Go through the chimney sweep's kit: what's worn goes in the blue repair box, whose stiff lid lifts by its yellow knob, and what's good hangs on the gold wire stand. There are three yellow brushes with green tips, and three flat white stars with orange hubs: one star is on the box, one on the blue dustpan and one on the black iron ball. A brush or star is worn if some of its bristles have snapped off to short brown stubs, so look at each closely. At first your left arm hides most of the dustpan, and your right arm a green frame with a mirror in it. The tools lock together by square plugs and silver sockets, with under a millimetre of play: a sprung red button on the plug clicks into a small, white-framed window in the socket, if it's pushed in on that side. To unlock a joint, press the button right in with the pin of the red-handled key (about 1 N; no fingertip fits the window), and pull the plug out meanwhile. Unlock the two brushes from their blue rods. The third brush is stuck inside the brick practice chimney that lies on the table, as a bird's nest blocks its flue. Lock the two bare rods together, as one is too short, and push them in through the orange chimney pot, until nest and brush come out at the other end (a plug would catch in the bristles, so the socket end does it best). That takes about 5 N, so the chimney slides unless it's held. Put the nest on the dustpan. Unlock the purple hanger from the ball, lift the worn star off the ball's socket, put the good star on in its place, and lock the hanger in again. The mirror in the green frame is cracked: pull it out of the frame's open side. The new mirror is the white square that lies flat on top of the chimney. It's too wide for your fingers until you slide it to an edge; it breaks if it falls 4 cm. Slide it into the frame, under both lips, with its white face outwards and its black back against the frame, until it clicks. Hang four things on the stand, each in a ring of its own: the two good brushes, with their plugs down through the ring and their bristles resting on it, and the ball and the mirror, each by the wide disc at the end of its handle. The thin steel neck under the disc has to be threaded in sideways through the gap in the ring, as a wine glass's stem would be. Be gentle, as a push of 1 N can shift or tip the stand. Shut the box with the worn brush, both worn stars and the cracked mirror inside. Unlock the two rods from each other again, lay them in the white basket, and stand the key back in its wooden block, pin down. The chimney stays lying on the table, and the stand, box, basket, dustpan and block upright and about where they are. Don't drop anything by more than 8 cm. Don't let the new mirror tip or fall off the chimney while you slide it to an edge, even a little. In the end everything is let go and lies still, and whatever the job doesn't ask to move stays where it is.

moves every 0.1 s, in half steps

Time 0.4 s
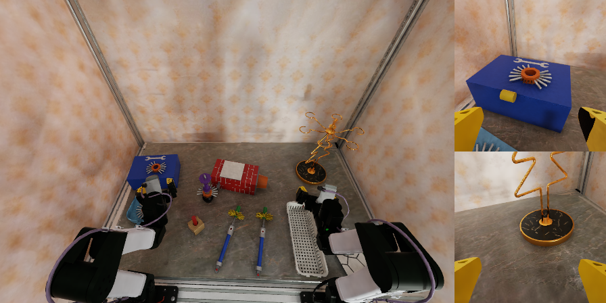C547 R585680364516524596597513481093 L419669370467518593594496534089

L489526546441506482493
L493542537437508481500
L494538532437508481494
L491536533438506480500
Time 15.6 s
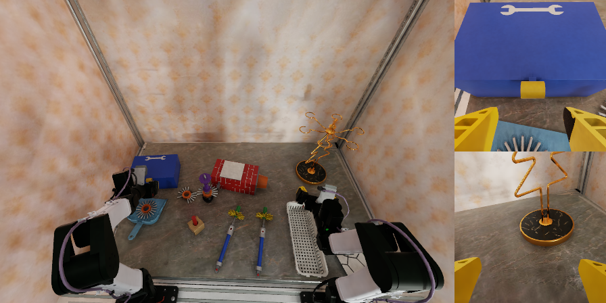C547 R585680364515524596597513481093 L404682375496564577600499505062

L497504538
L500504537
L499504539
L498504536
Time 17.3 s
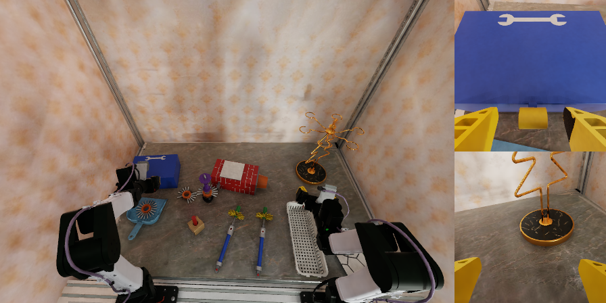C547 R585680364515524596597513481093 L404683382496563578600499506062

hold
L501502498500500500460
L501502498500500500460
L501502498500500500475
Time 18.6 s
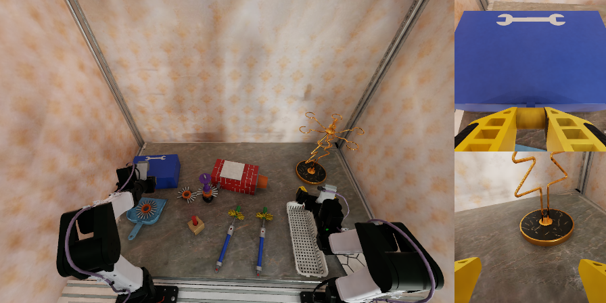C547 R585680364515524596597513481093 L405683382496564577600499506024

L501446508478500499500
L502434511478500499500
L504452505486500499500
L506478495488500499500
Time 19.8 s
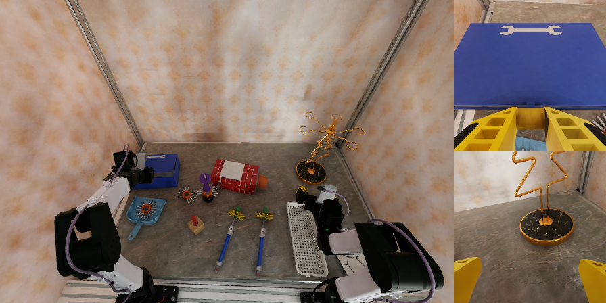C547 R585680364515524596597513481093 L404674384496571570600499507024

L504502495
L502500497
hold
hold
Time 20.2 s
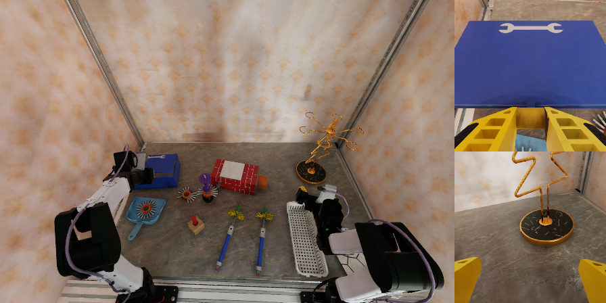C547 R585680364515524596597513481093 L404675383496572569600499507024

hold
L500478510
L499456522
L498438536
L497434548503500500500
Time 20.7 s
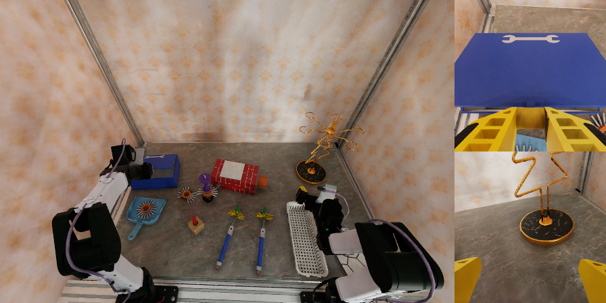C547 R585680364515524596597513481093 L404667386497573569600499506024

L497444552504500501500
L497452555507500500500
L498456560513500499500
L498456568517498500500
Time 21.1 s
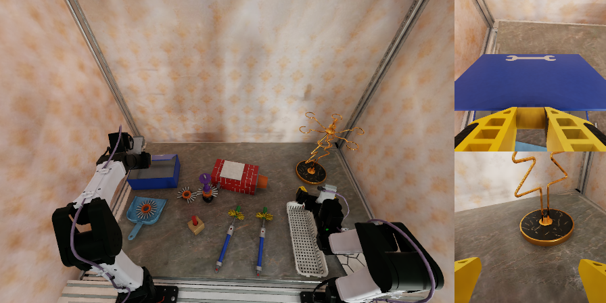C547 R585680364515524596597513481093 L404658392497571570600499506024

L496456576520498500500
L495458581522498501500
L495464585522500501500
L495470588522500501500
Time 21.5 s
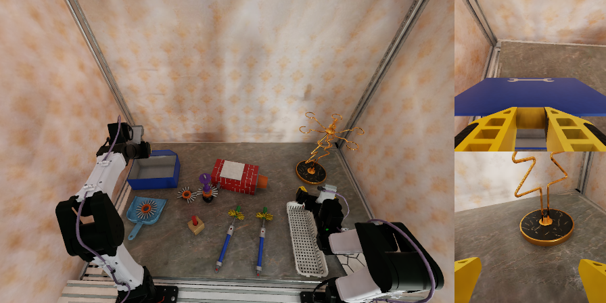C547 R585680364515524596597513481093 L403651401496566575600499506024

L494476592522498501500
L495480595522498501500
L495488598522498501500
L494494600522498501500
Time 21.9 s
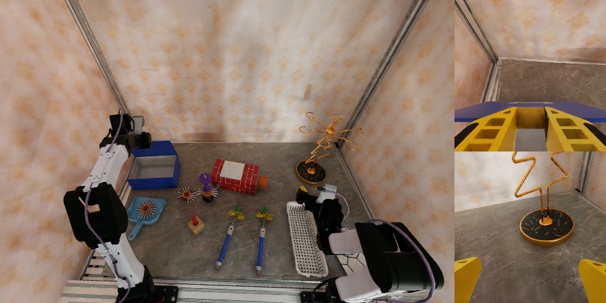C547 R585680364515524596597513481093 L403646412496560580600499505024

L496502576517498500500
L497506569517500500500
L497510565516500499500
L498510570517500500500
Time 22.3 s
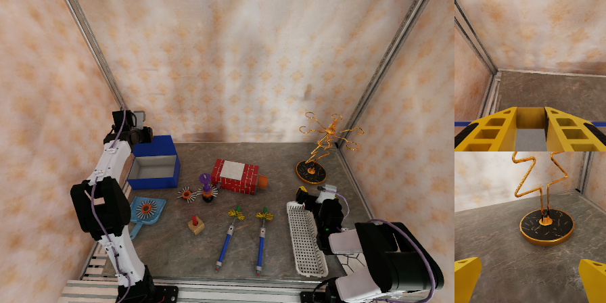C547 R585680364515524596597513481093 L402645420496556583600499505024

L496512559514498501500
L497514552512498501500
L497514548510498500500
L499514549510500500500
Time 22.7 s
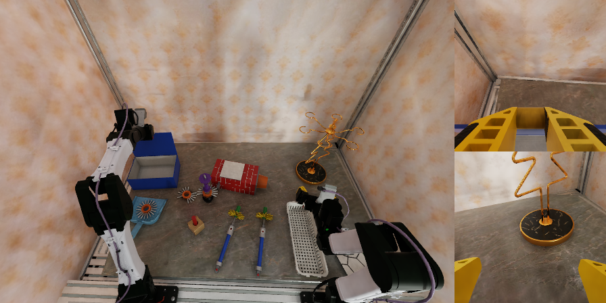C547 R585680364515524596597513481093 L402645424496553585600499505024

L499514546510500500500
L499514546510500500500
L497514545512498501500
L497514545512498501500
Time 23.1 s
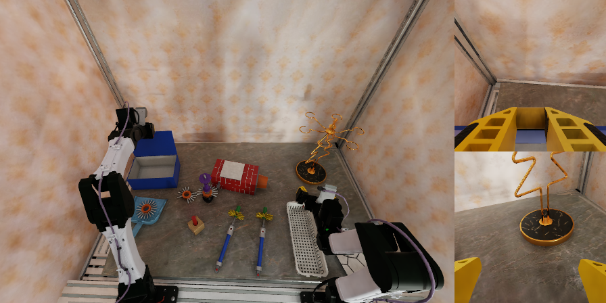C547 R585680364515524596597513481093 L402645427496552585600499505024

L499514539510498500500
L500514534510500500500
L500512530508500499500
L499512529508500499500
L499512529508498499500
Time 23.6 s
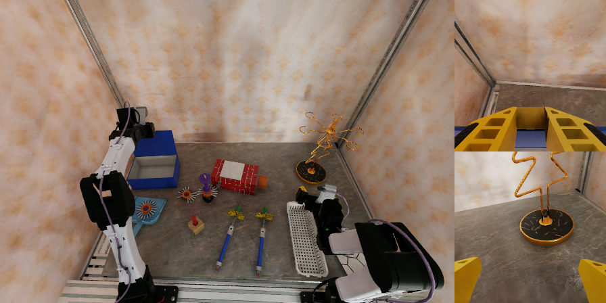C547 R585680364515524596597513481093 L402645429496551586600499505024

L497512528507498500500
L498510523507498500500
L499510514
L501508506
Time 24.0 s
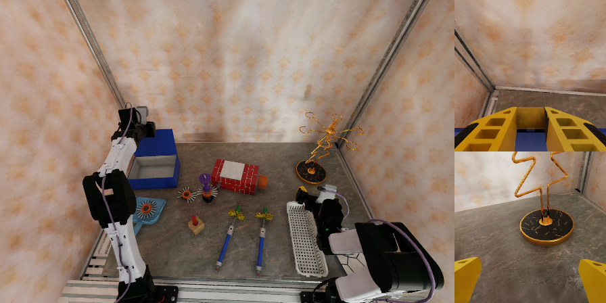C547 R585680364515524596597513481093 L402646432496548588600499505024

L500506503
L500506500
L501506498
L501506498
L501506498
L501506498
L500506497
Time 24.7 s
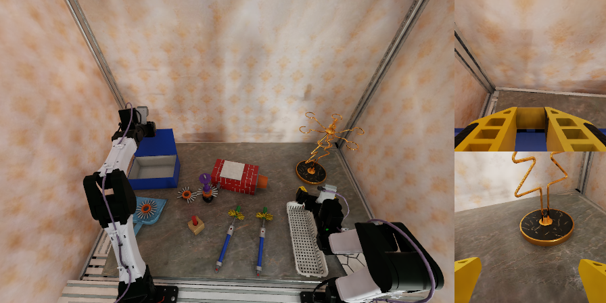C547 R585680364515524596597513481093 L402646432496548588600499505024

L501506498
L500506497
L501506496
L501506496
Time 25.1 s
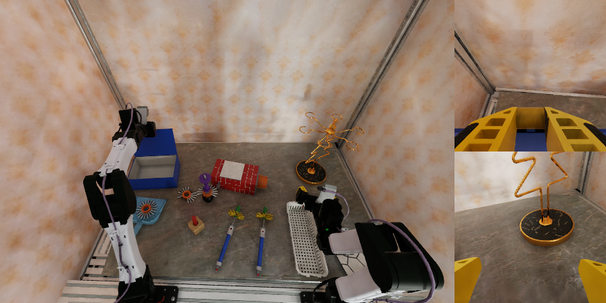C547 R585680364515524596597513481093 L402646433496547588600499506024

L501506496
L501504496
L501504496
L501504496
L501504496
L501504496
L501504496496500499518
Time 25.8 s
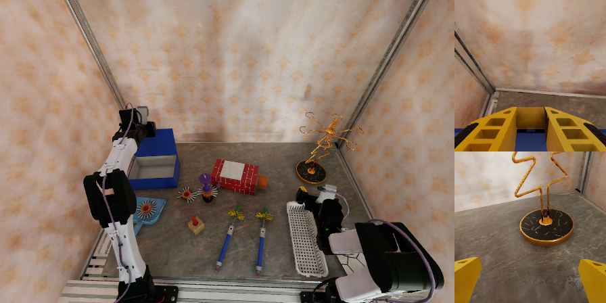C547 R585680364515524596597513481093 L402647433495547588600499506027

L501504496496500499518
L500500497500502500512
L493494500
L493494500
L493494500
L497466470
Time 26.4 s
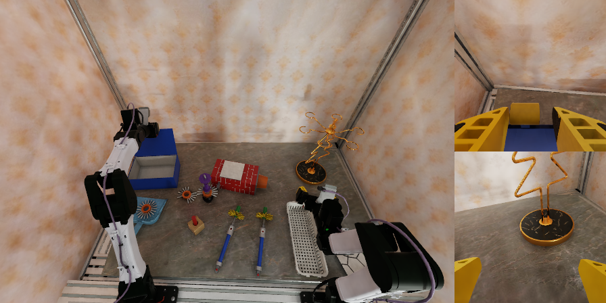C547 R585680364515524596597513481093 L403648432496549587600499506041

L502436440
L509440413496502502500
L514446399492504501500
L512446422
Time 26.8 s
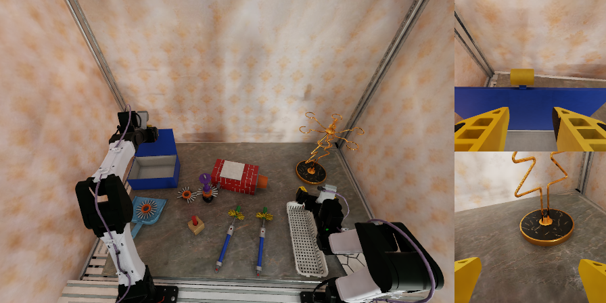C547 R585680364515524596597513481093 L405647420496556583600498506041

L518466434496508505505
L524488440494510505505
L530506438488512506500
L534508436488512506500
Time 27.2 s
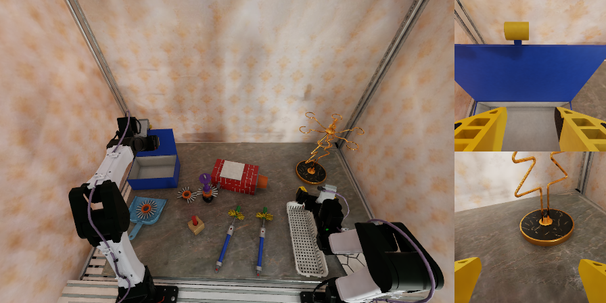C547 R585680364515524596597513481093 L407653410497565576600498505045

L539502437490514507500
L542498439490514507500
L542500439490514507506
L538504438489514509506
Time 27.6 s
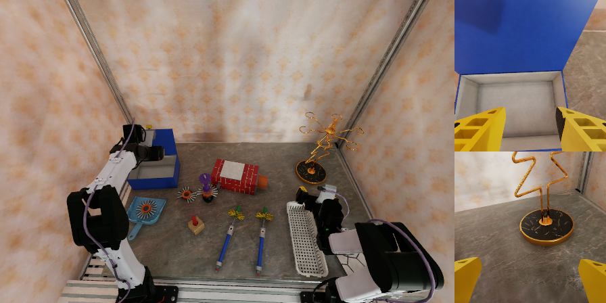C547 R585680364515524596597513481093 L413661400501574567600498501049

L535510439489514509500
L535512439487514508500
L534512440487512508500
L531512441487512508500
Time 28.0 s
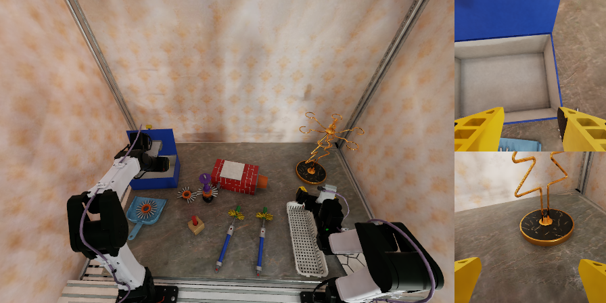C547 R585680364515524596597514481093 L419670390505582557600497496051

L531514441487512508507
L530518438486512509507
L531518441486512509500
L534522446487512508500
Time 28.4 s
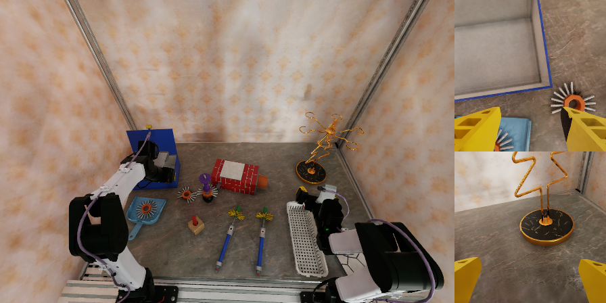C547 R585680364515524596597513481093 L425679380506589545600497491057

L539526454487512508500
L537524460490510507500
L544526477491508506505
L547532490491506506505
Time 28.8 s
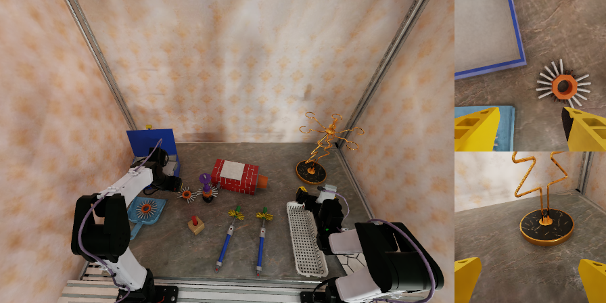C547 R585680364515524596597513481093 L432685373507593536599498485060

L548536498492504504500
L533536502492500504500
L526534504492498504500
L521528508495498504500
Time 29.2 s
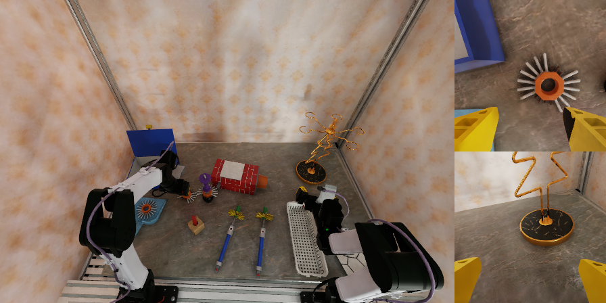C547 R585680364515524596597513481093 L439692372507595530599498483062

L523524509
L523518512500500503500
L518512516503500502500
L514510518503500502500
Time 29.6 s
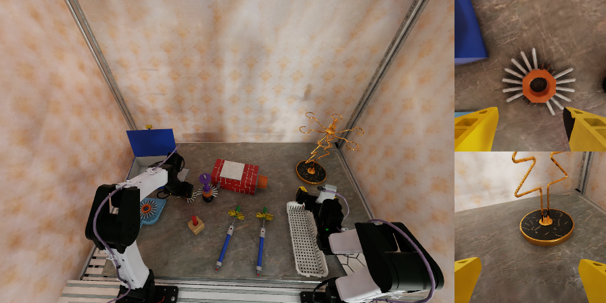C547 R585680364515524596597514481093 L442696370507597525598498482062

L513510519
L513508519503500502500
L515506521
L513504522
